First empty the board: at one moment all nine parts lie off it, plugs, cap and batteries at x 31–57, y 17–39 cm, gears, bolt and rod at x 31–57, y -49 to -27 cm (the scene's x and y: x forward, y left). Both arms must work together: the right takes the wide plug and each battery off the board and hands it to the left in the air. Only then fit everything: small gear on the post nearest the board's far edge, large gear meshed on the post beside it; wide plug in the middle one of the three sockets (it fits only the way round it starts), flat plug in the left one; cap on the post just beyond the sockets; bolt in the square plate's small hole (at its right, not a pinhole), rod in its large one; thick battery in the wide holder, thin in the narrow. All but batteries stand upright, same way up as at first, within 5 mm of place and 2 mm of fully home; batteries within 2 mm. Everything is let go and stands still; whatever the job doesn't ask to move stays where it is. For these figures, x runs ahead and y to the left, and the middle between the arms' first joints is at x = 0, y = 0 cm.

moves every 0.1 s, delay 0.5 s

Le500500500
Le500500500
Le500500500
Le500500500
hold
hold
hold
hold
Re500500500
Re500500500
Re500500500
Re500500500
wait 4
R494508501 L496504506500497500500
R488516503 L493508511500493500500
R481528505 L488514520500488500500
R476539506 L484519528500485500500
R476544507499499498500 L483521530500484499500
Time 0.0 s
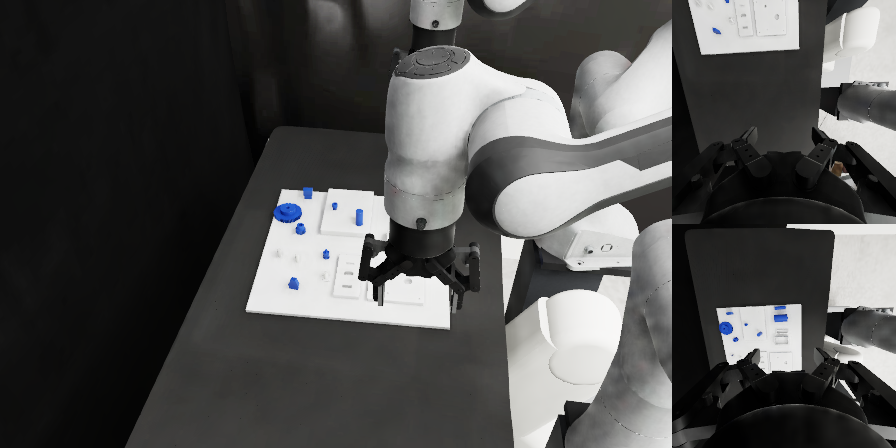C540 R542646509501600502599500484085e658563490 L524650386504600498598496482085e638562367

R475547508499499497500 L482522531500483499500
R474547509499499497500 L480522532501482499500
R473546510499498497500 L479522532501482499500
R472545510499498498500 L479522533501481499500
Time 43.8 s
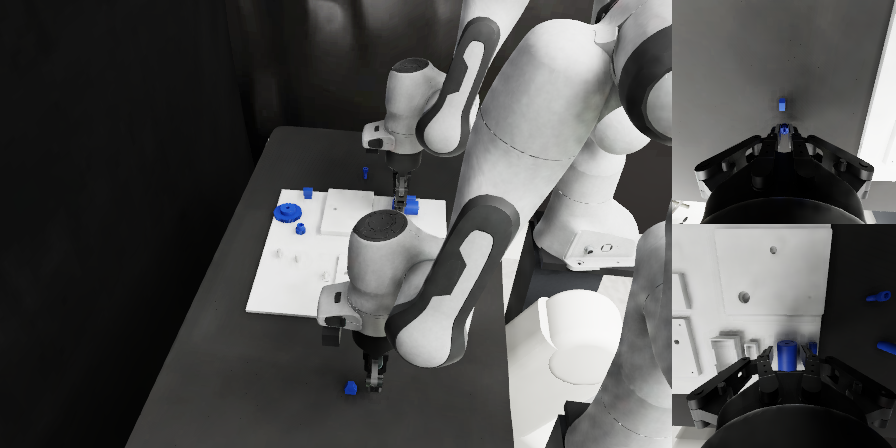C540 R534715522500600501511499599044e593559503 L514715402503600500512499599012e575560380

L492504501
L494504501
L497503502
L499501502
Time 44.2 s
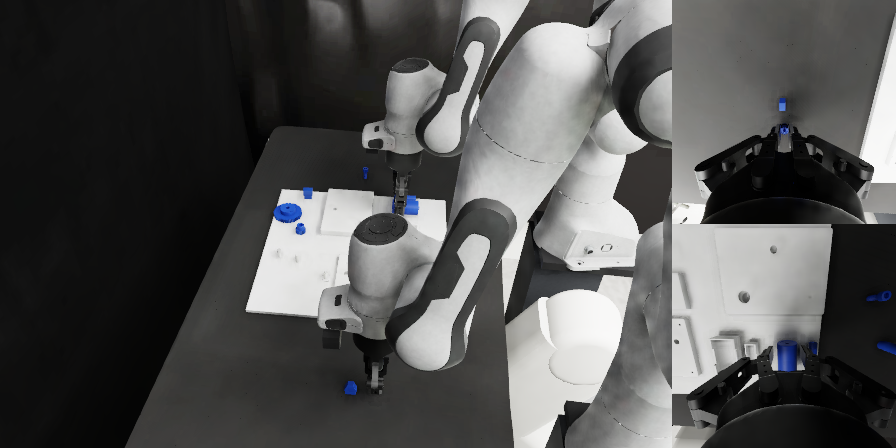C540 R534715522500600501511499599044e593559503 L513716402502600501512499599012e573560381

hold
hold
hold
hold
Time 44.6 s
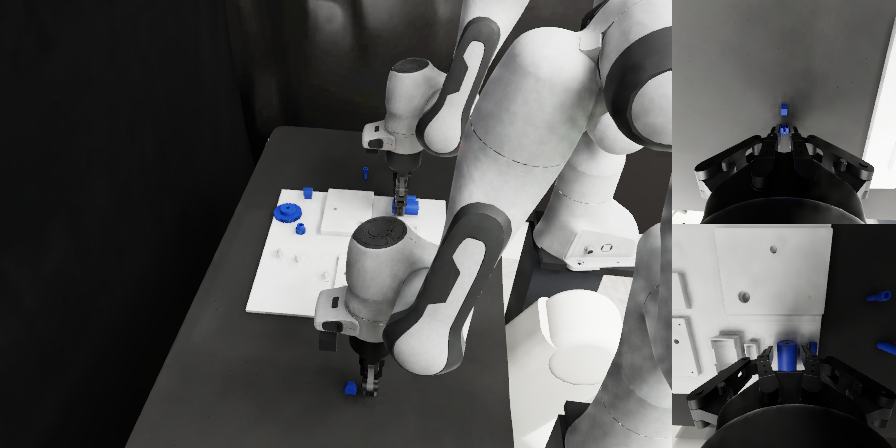C540 R534715522500600501511499599044e593559503 L511717402500600501512499599012e572561381

hold
hold
hold
hold
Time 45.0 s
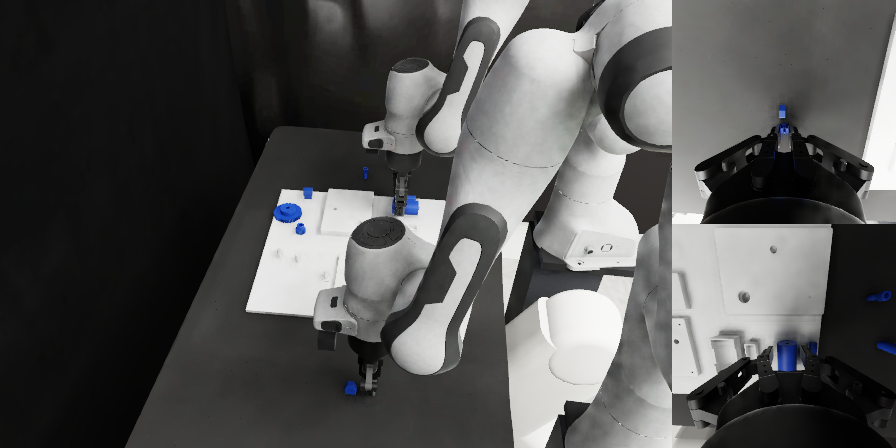C540 R534715522500600501510499599044e593559503 L511717402500600501512499599012e571561381

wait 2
R499500500500501500460 L500500500
R499500500500501500460 L500501500
R499500500500501500460 L500502500
R499500500500500500468 L500503500
R499500500500500500469 L500504500
R499500500500500500469 L500506500
R499488500500500500469 L501506500
R499476500 L501506500
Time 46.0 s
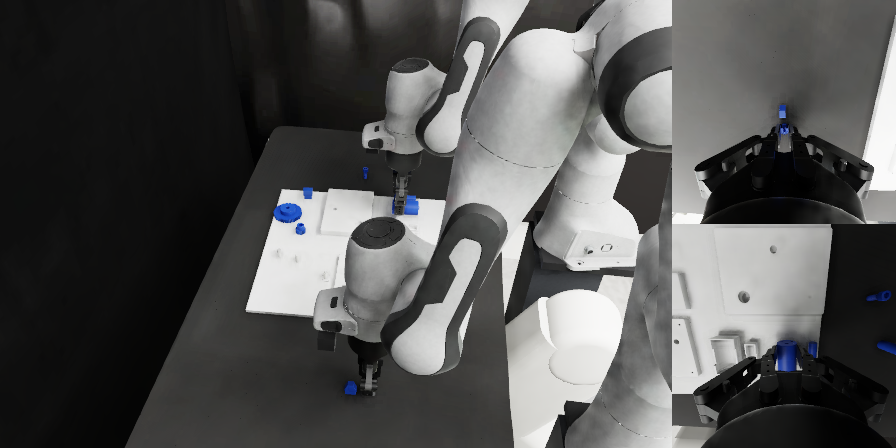C540 R534715522500600501511499599031e593559503 L511717402500600501512499599012e571561381

R497462497 L501506500500501500521
R495452495 L501505500500501500521
R495449493499500502490 L501505500500500500520
R490456482491501503490 L501505500500500500512
R485465471484501503490 L501504500
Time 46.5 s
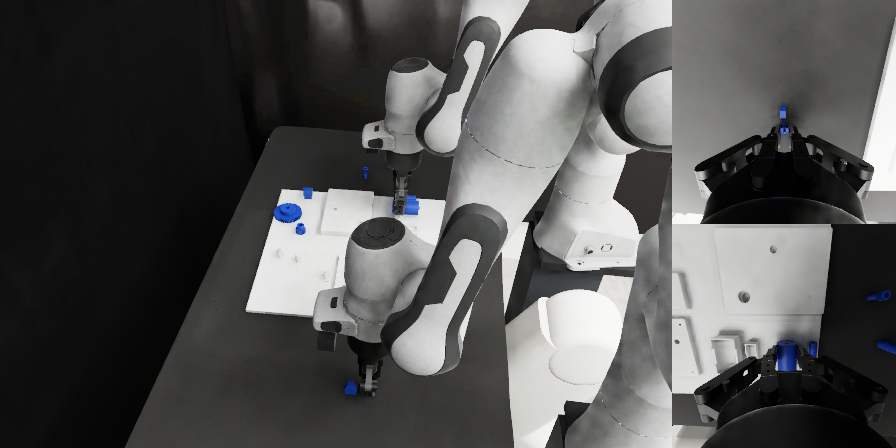C540 R534714522501600501511499599031e596559502 L511717402500600501512499599012e571561381

R485478471484500503490 L501502500
R481486466483499503490 L500494501
R478491462481499503490 L499487501
R478494463482499503490 L499483501
